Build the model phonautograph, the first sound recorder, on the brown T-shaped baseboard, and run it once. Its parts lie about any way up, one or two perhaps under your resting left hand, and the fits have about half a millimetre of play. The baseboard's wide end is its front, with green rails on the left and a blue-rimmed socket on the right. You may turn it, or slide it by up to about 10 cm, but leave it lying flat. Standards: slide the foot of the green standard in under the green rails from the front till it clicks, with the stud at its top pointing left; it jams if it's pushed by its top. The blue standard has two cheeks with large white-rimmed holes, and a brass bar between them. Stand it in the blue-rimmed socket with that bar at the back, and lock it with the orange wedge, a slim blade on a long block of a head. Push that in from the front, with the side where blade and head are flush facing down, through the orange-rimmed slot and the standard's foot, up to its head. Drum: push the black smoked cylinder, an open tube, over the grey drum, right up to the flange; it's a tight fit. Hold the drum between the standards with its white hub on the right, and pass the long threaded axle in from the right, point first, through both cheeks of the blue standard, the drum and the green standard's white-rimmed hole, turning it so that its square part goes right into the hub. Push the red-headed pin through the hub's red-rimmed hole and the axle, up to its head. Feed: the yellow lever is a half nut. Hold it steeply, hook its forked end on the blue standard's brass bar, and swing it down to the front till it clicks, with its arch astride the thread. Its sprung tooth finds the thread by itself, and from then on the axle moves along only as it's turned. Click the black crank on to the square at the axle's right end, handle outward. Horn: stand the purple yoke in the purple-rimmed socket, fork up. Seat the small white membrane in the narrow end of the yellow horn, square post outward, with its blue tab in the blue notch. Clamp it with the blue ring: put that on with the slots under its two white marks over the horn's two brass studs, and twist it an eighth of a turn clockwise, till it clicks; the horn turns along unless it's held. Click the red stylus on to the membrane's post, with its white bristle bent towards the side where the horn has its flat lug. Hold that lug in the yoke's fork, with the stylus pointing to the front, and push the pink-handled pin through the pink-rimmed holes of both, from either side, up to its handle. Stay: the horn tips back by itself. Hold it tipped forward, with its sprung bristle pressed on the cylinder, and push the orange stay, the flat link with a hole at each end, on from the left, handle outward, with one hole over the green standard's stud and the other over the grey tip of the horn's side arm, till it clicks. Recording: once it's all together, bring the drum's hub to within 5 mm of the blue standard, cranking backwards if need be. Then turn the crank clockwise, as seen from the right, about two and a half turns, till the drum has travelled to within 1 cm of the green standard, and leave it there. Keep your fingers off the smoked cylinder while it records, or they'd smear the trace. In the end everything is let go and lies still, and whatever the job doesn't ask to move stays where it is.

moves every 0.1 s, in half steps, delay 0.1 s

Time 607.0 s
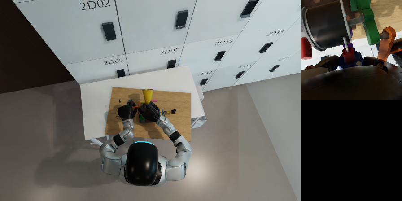C569 R504765344488560579402480501041e553748277 L484767340553569549479455587014e449753278

R499494502 L524494496502510496490
R503496504 L524496496500508496490
R501496503 L524496496500508496490
R503496504 L524496496502510496490
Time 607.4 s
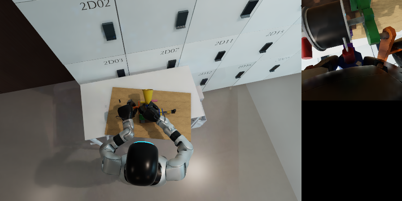C569 R504765344489560579402480501041e554747278 L484767340553569549479455587014e449753278

R501496503 L523494498502510496490
R501496503 L524494496500510496490
R501496503 L524496496500510496490
R501496503 L524496496500508496490
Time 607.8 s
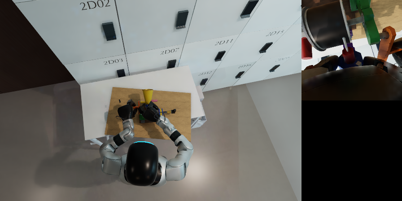C569 R504765344489561579402479502041e554747278 L484767340553569549479455587014e449753278

R501496503 L524496496500508496490
R501496503 L524496496500508496490
L523494498502510496490
L524494496502510496490
L524496496500510496490
L524494496500510496490
R501498503 L521496497502508496490
R502500501 L519496498502508496490
R504502502 L516496499502508496490
R504504500498500499490 L516496499501506498490
R503504499e505490507 L516496499501506498490
R503502499e505490507 L516496499501506498490
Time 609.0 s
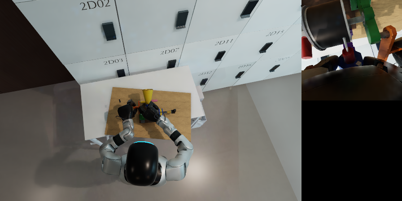C569 R504765344488560579402479501041e554746278 L484767340553569549479454587014e449753278

R503504499 L516496499501506498490
R503504499 L516496499501506498490
R503504499 L516496499501506498490
L516496499501506498490
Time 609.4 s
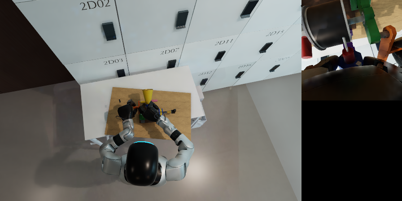C569 R504765344488561579402479501041e554745279 L484767340553569549479455587014e449753278

R503504499 L516496499501506498490
L516496499501506498490
L516496499501506498490
L516496499501506498490
L516496499501506498490
R500502500 L510498498501500498490
L504500497499494497490
R500500500 L503500499499492497490
R498498499 L505502498500492496490
R496498498 L510502498501492494490
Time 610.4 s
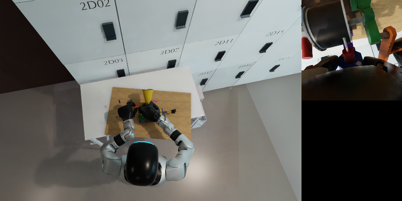C569 R504765344489561578402480502041e554745279 L484767340552569551475455586014e451753277

R495498497502498501490 L513502495502492492490
R493498496e503490508 L518502495502492492490
R492498498e502488510 L521500494501498494490
R494498499 L521500494
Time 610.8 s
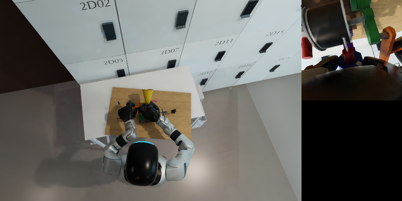C569 R504765344489561579402480502041e555745279 L483768340549567556467455583014e454755276

R495498497 L521500494497506496490
R495498497 L521500494497506496490
R495498497 L521500494499508497490
R495498497 L521500494499508497490
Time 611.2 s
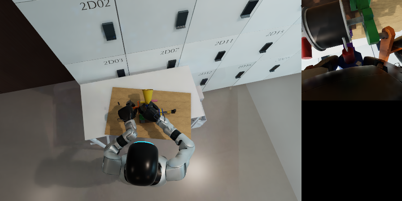C569 R504765344489561579402479502041e555744280 L483768340549567556466455583014e455755276

R495498497 L520500496500508496490
R495498497 L517500497500506496490
R496498498 L518500495499508497490
R496498498 L520500496499508497490
R496498498 L520500496499508497490
R496500498 L517500497499506497490
R496500498 L518498495500506496490
R496500498 L520498496500506496490
R496500500 L522496495499506497490
L522496495499508497490
L522496495499508497490
L524494496500508496490
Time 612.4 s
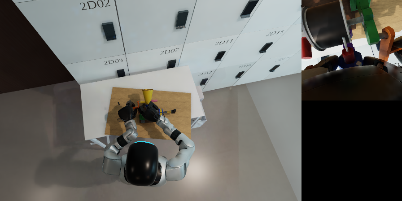C569 R503765344488560579402480501041e555744280 L483768340548567557466455582014e455755277

L524494496500508496490
L527494495500508496490
L527494495500508496490
L527494495500508496490
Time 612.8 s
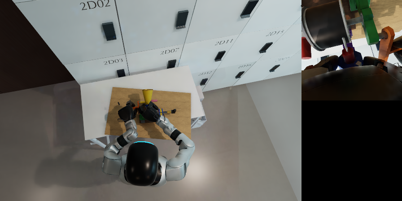C569 R503765344488560579402480501041e555744280 L483768340548567557465455582014e455755277

L529494496501510494490
L530494497501510494490
L530494497501510494490
L530494497501510494490
L530494497501510494490
L530494497501510494490
L500500500500500500490
hold
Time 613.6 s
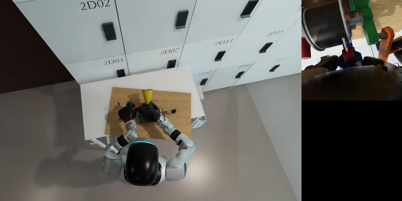C569 R503765344488560579402480501041e555744280 L484768340547568557465455582014e455755277

hold
L504500500
L505500498
L505500498
L504500500
L503500499
L503500499
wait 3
L503500499
L505500498
L507500499
L510500498
L513502500
L515502501
L516502499
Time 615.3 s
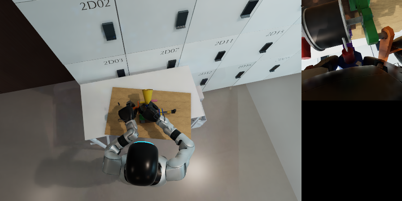C569 R503765344488560579402480501041e555744280 L484767340546568558464455582014e456755277

L516500499
L516500499
L518500500
L518502500
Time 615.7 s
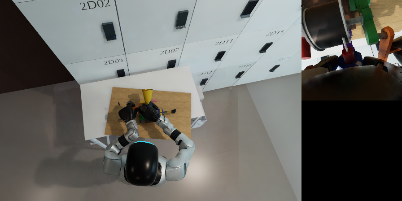C569 R503765344488560579402480501041e555744280 L484767340545568558464454581015e457755277

L519502498
L519500498499506497490
L519500498499506497490
L521500499499506497490
L521502499499506497490
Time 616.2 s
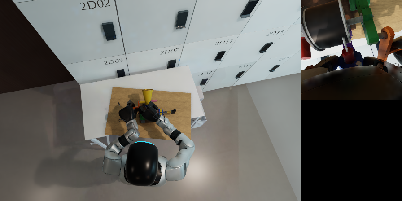C569 R503765344488560579402480501041e555744280 L484767340544568558464454581015e457755277

L521502499500506496490
L521500499498506495490
L521500499498506495490
L521500499498506495490
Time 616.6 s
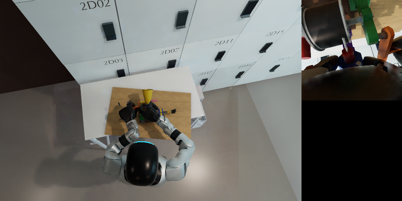C569 R503765344488560579402480501041e555744280 L484768340544568559463454581015e457755277

L521500499498506495490
L521500499498508495490
L500500500500500500490
hold
L500498500
L499498497
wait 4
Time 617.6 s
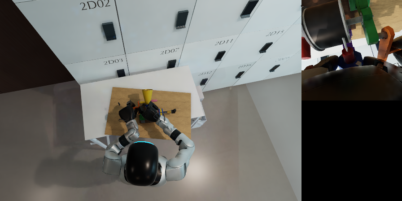C569 R503765344488560579402480501041e555744280 L484767340544568558464454581015e457755277

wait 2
L503498499
L507498499
L510498498
L512496499
L514496498
L516496499
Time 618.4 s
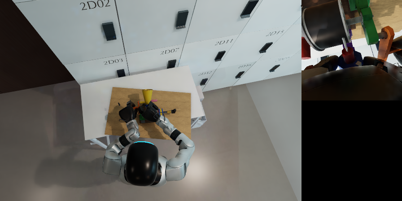C569 R503765344488560579402479501041e555744280 L484767340543569559463454581015e458755277

L519496498
L521496499
L522494500
L522494500502506496490
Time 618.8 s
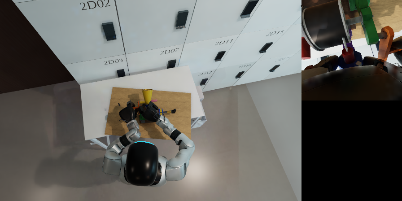C569 R503765344488560579402479501041e555744280 L484767340541569560462454580015e459755278

L522496500502506496490e515504496
L525496499502506496490e515504496
L524496501502508496490
L524496501501508494490
